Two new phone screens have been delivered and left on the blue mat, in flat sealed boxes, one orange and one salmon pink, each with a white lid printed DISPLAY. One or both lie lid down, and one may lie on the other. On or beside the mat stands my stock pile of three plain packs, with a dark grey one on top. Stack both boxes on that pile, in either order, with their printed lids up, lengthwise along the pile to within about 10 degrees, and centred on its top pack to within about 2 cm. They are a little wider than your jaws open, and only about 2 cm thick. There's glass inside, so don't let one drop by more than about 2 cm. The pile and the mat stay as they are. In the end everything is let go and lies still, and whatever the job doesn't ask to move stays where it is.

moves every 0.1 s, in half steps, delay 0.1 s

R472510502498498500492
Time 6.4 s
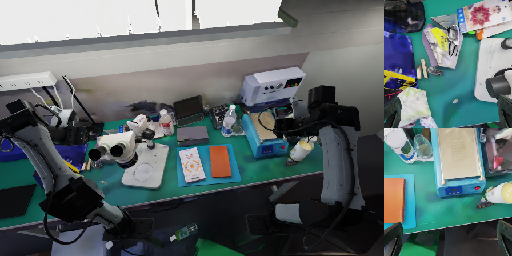C552 R588638355499587549600499504098 L379638348497587549600501504098

R444522503496498500492
R422530505494496501495
R420530503496500500490
R426524502500506498491
R430524504500508498495
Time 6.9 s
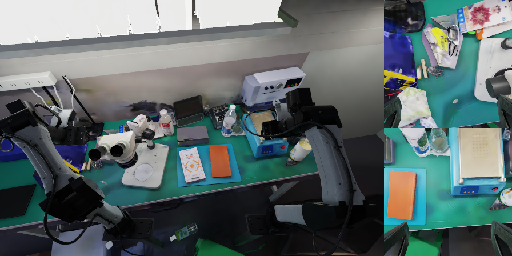C552 R572644356495589544599499513082 L379638348497587549600501504098

R430524504500508500491
R432524508498510500491
R431530510496508500495
R427536512496508498491
R427538510496508498491
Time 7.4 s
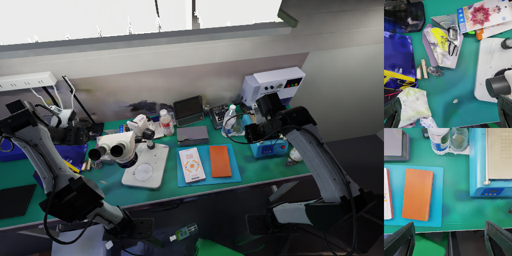C552 R555649356494590542599499515069 L379638348497587549600501504098

R427534510496508498495
R427534512496508498490
R427532512496506498491
R425528512498506498495
R423522512500504500491
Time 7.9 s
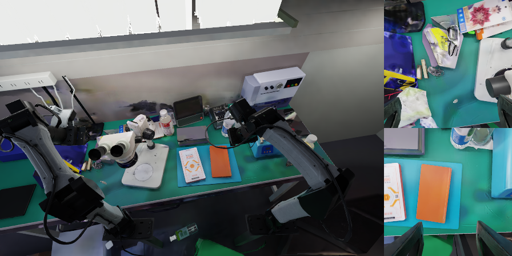C552 R539658357495593537598498517056 L379638348497587549600501504098

R421518513502504500491
R421518513500504500495
R421522515500504500491
R423526514500504500491
R425528514500504500495
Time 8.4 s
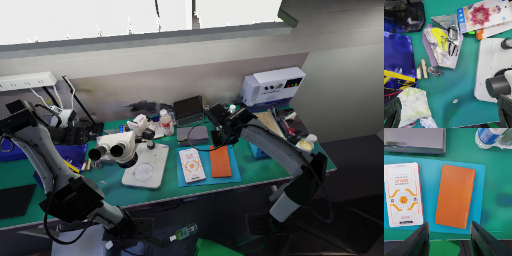C552 R521664358495594534598499519039 L379638348497587549600501504098

R425532516498502500491
R425534518498502500491
R427538520498500498495
R429546520
R431550520498500498500
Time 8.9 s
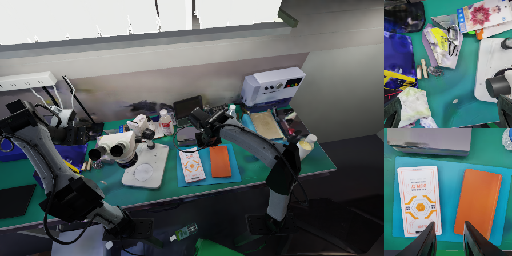C552 R506672361494595532598499521031 L379638348497587549600501504098

R436552521498500500500
R438556525498500500500
R440558525496498500500
R444558525
R457542516
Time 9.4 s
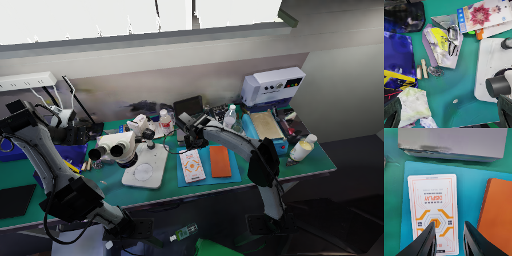C552 R495685366495595529597498522031 L379638348497587549600501504098

R463536511
R467528509498498500500
R467528509
R472530506
R478528502496498498500
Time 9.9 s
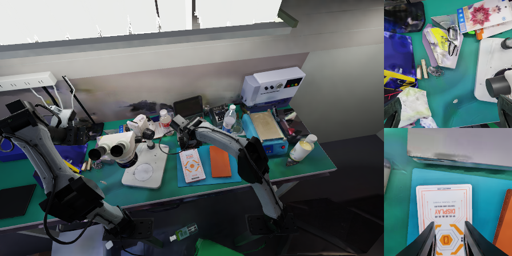C552 R489691369494596529597499523031 L379638348497587549600501504098

R482522502
R482518502
R484518501
R484520501
R484522499496498498500
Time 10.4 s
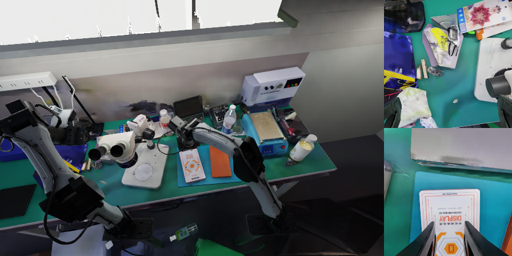C552 R487694371494596529597500524031 L379638348497587549600501504098

R488518497
R492512495
R495508492
R496506494
R496506494
R496506494
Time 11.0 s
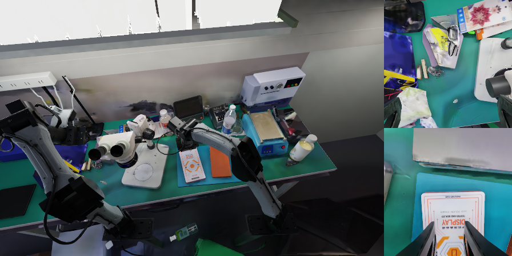C552 R485695371493596528597500524031 L379638348497587549600501504098

R497508492
R501508492
R503506494
R504504498
hold
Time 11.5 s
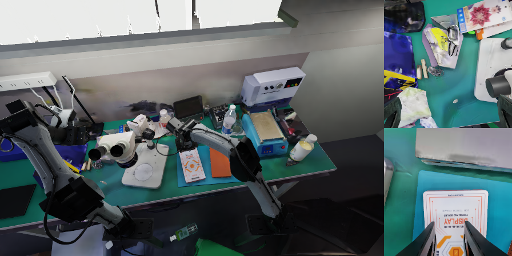C552 R485696370494596527597499525031 L379638348497587549600501504098

hold
hold
R490514525496500498500
R480528550494500499500
R480530550494500499500
R497538540490500495500
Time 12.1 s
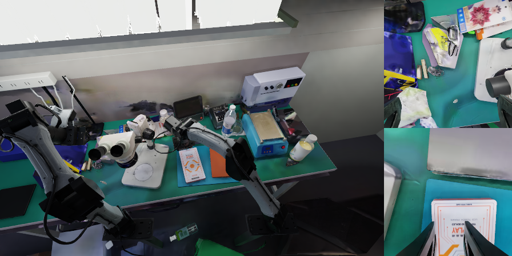C552 R479699376491596527597502525031 L379638348497587549600501504098

R509534533489500493500
R506538530492500495500
R510552519494500495500
R518562500491500493500
R518562495492500495500
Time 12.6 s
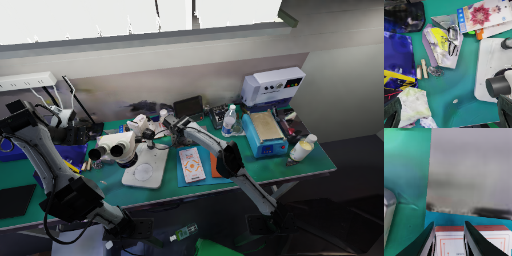C552 R479708380495597522597500524031 L379638348497587549600501504098

R516540479492500497500
R513508467490498501500
R500500500500500500500
R500500500
R496500502
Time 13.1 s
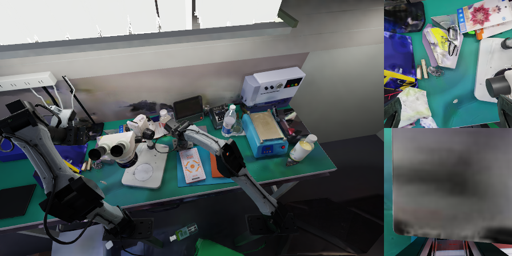C552 R479713380495597522597500524030 L379638348497587549600501504098

R504506498
R506506496
R504504498
R502504500
R502504500
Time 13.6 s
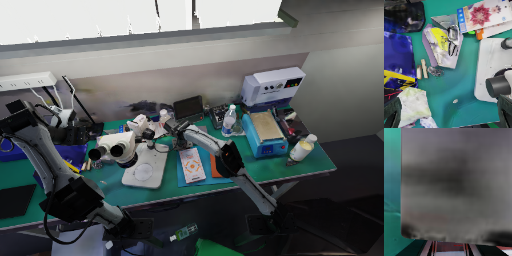C552 R479713380495598521597500524030 L379638348497587549600501504098

R510504495498498498500
R517502493496498496500
R523500482494498497500
R528498470490498495500
R528498455485496493500
R531498441479494492500
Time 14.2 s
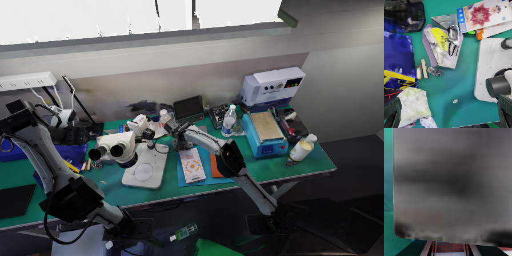C552 R479713380494597522597500524030 L379638348497587549600501504098

R530498427475488488500
R527500411471482486500
R524500402469476487500
R525500392467470485500
R525500386467468485500
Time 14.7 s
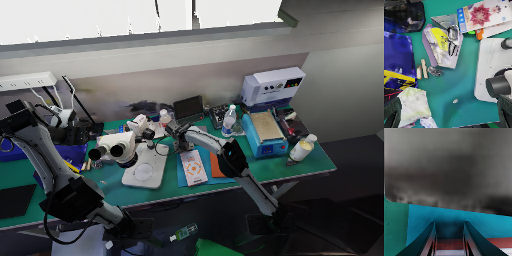C552 R481713374495598517596499529030 L379638348497587549600501504098

R526500383467468485500
R528502383469468485500
R531500385471468486500
R533500389475468488500
R535500393477468488500
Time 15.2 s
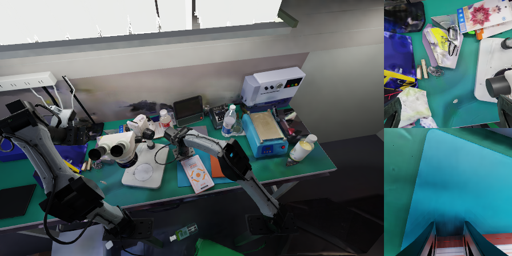C552 R482713361498600509590498544030 L379638348497587549600501504098

R536498397477470488500
R532498403479470490500
R530494423481478492500
R527494440481484494500
R522494454483490493500
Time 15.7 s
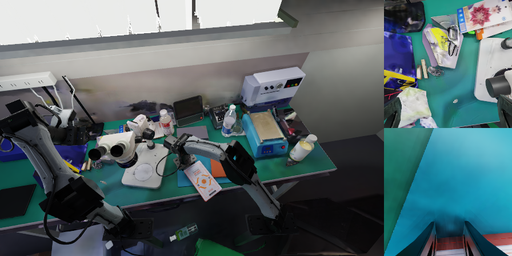C552 R484714351500600506583497556030 L379638348497587549600501504098

R523494460484494495500
R512484475486494495500
R501476492485494493500
R503438490497488490500
R505410492511484489500
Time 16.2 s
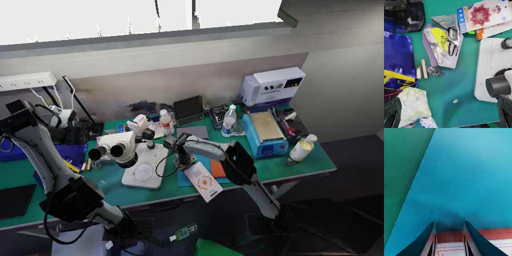C552 R483710350501600502581498559030 L379638348497587549600501504098

R526426472523478482500
R531436465535474481500
R535446463545472484500
R534454469549472486500
R528464478553472490500
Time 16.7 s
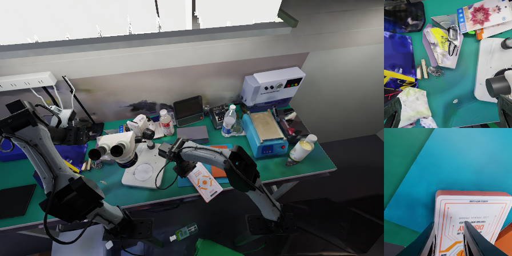C552 R490704337516598515567479571030 L379638348497587549600501504098

R523470482554474494500
R521470482556474493505
R517468483556474495505
R515466483556474497505
R516466481554474497500
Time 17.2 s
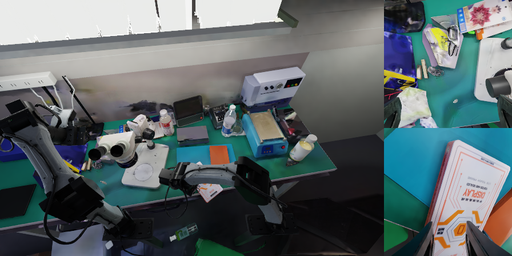C552 R498705326521588542545453576035 L379638348497587549600501504098

R518464480554476499500
R516464479554476499500
R518464474554476499500
R518464472554476499500
R520464472554478499500
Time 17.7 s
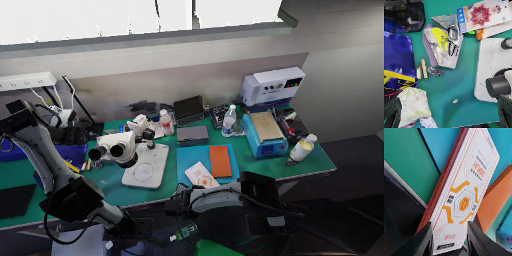C552 R504704316518572567523431569036 L379638348497587549600501504098

R520464470554478501500
R524464470552476500505
R528470470552476496505
R528482474551476492500
R524492480553476490500
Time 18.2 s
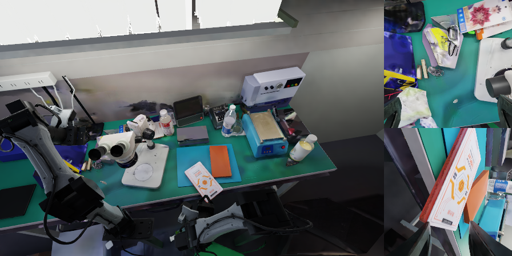C552 R509702305507552585507414551041 L379638348497587549600501504098

R519508492551476488500
R512514501547476490500
R505510508538480495500
R497506510532482499500
R493502509526484500500
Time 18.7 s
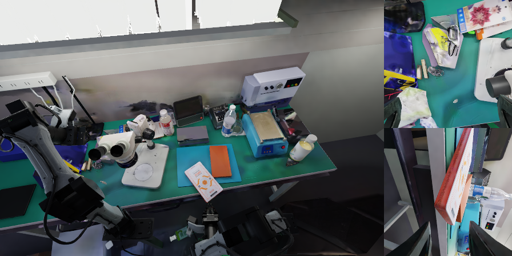C552 R513708303500530595493405530041 L379638348497587549600501504098

R493502509522484500500
R493502509520484498500
R493500509518486498500
R493504507518486498500
R493506507516486499500
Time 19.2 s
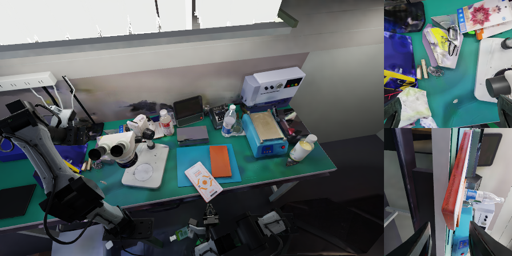C552 R513712303495522597489403521041 L379638348497587549600501504098

R492502505514488499500
R490496505510490499500
R492492505508492501500
R492490503508494501500
R492490503506494501500
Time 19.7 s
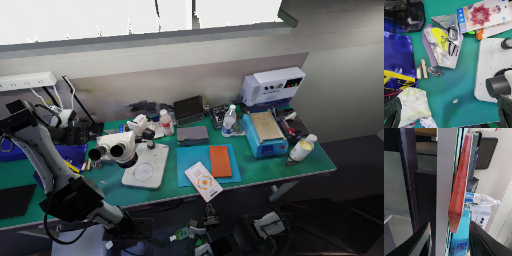C552 R513713304492519598488402518041 L379638348497587549600501504098

R494490502506494499500
R494492502506494499500
R496492502
R498496502
hold
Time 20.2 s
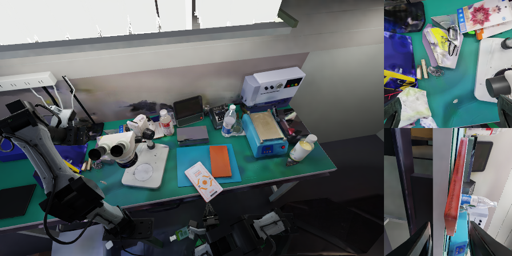C552 R512712304489516598488402515041 L379638348497587549600501504098

hold
hold
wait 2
R515498511500502500496
R526496522
R523498534
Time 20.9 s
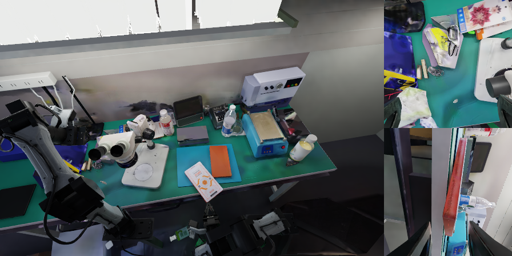C552 R513712305489515598486402513039 L379638348497587549600501504098

R505500540497502506500
R485500541495502512500
R477500542495500512500
R476498526495498512500
R479496512497498510500
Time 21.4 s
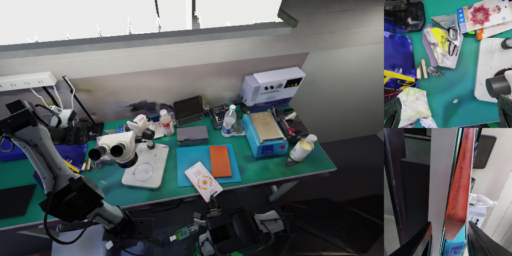C552 R517713314492515598482403514037 L379638348497587549600501504098

R476488500497496512476
R482482498497498510476
R484470497497498510474
R486460497497498510482
R488446499499498510483
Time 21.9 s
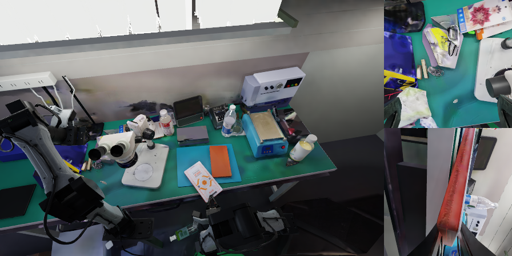C552 R516712314491516598484402514018 L379638348497587549600501504098

R490438499499500506483
R492420501
R494408501
R492424501
R494450501
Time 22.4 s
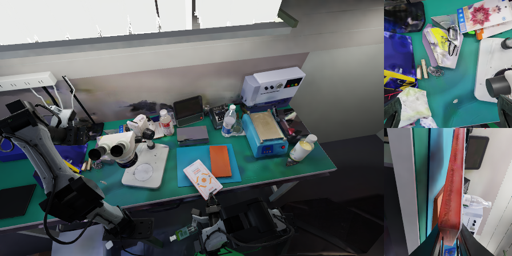C552 R515700313490516598486402515017 L379638348497587549600501504098

R494474501
R494484501
R494484501
R492486501499500506490
R492486501499500506490
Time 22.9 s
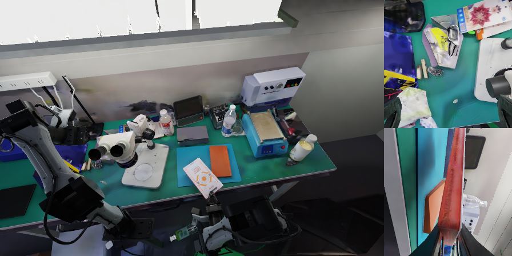C552 R515698313491516598484402515017 L379638348497587549600501504098

R492488501499500506490
R496492500
hold
hold
hold
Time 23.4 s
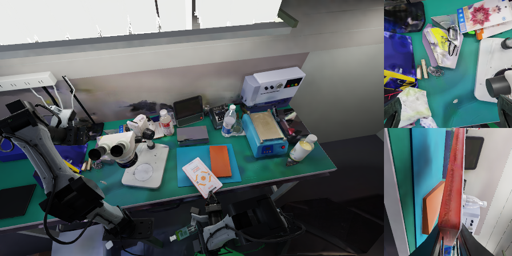C552 R514697313490517598486402515017 L379638348497587549600501504098

R500482504494496501490
R499462506488494499490
R499456512486490499490
R495466514488486497490
R493488517493482491490
R489498517495482488490
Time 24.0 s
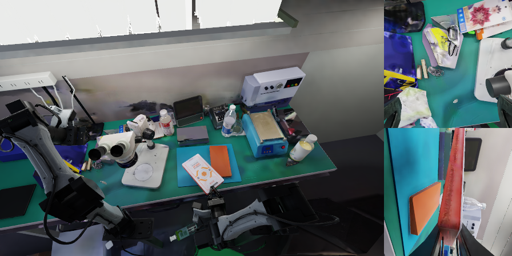C552 R516688316485523596486403521017 L379638348497587549600501504098

R479498518496480494490
R474494520498480498490
R472492524498478502490
R468488529498476504490
R463484539499472508490
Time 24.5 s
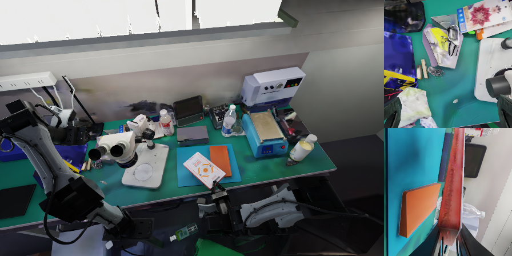C552 R519688323479527594476406522017 L379638348497587549600501504098

R460478550499468512490
R457474562501462516490
R452466570502456518490
R446460555504458522490
R440452555508454525490
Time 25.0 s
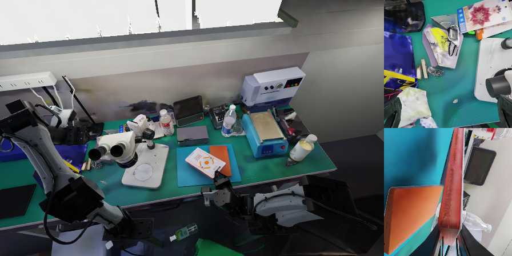C552 R522691338472533590468408524016 L379638348497587549600501504098

R441452557508450527490
R446456551510456525490
R448460553512454523490
R444460555512450523490
R446456555512454525490
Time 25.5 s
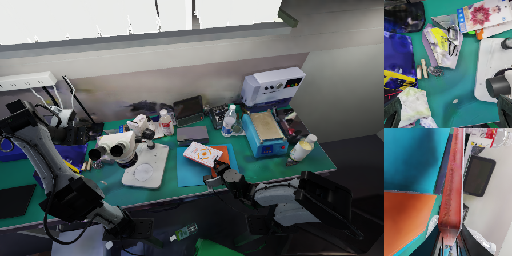C552 R521693351458536583467409523016 L379638348497587549600501504098

R447444563516454527490
R437432567520450528490
R442434577522450528490
R446438579522450526490
R448440579524450524490
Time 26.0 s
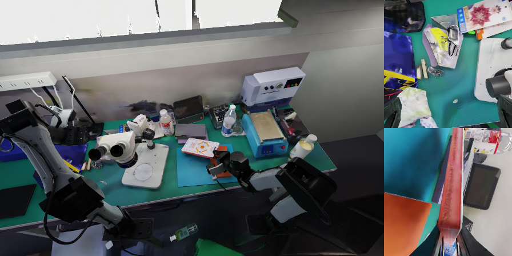C552 R521694365446537575468408523016 L379638348497587549600501504098

R453440580526450524490
R457442564526456520490
R461452561524456518490
R465454563523456516490
R472458571523458516490
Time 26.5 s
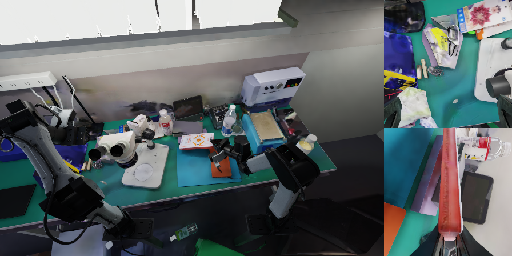C552 R518693382428531562472405515015 L379638348497587549600501504098

R475460562523462514490
R477460540523470512490
R477462534521474512490
R479466532521474512490
R481470534521474510490
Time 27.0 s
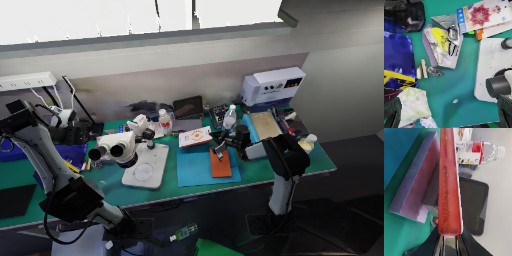C552 R517691391419527552474404510015 L379638348497587549600501504098

R484472529521476510490
R484474523521478508490
R484476523519480508490
R484478523519480508490
R486480521519482508490
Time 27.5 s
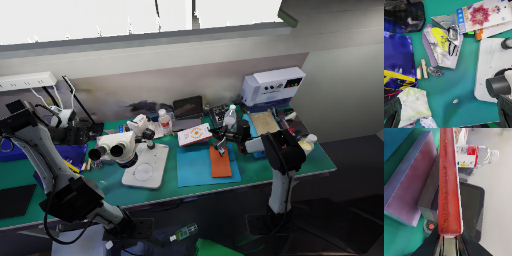C552 R517690395413524544476403506015 L379638348497587549600501504098

R488484519517484507490
R487486513517486507490
R487486509516490505490
R486488505514492505490
R488488505514492505490
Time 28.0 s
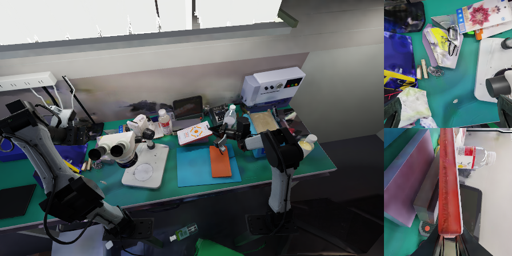C552 R517690397412523541477403504015 L379638348497587549600501504098

R488488505514492505490
R488488505514492505490
R488488503514494505490
R490488503512496505490
R494486502510498503490
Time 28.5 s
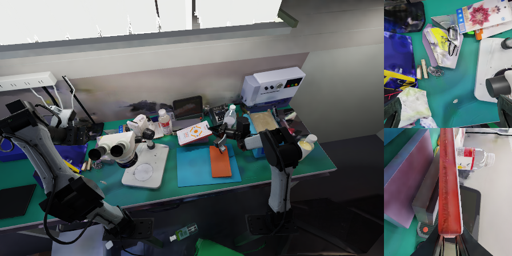C552 R516690398411521540478403501015 L379638348497587549600501504098

R496486502508498503490
R498486502506500501490
R498490500
hold
hold
